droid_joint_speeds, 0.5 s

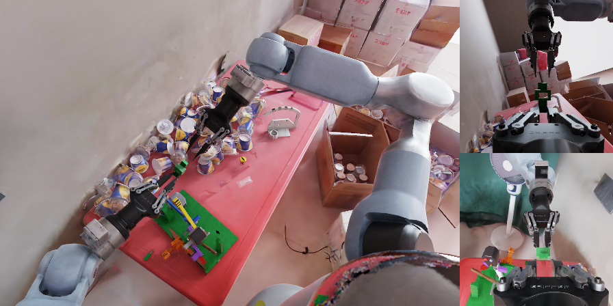R joints -104 -12 91 99 57 -11 -68, 452 -211 379, 23 76 -61, 96 -6 28, 23. L joints -36 -54 76 -92 -75 -20 33, 471 -156 330, -3 -99 -10, -96 6 -28, 14. Camera 149 61 906, 34 -50 -80, -82 -57 0

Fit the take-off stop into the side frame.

[-0.01, -0.01, 0.00, 0.01, 0.01, 0.00, 0.02, 0.78, 0.00, 0.00, 0.00, 0.00, 0.00, 0.00, 0.00, 1.00]
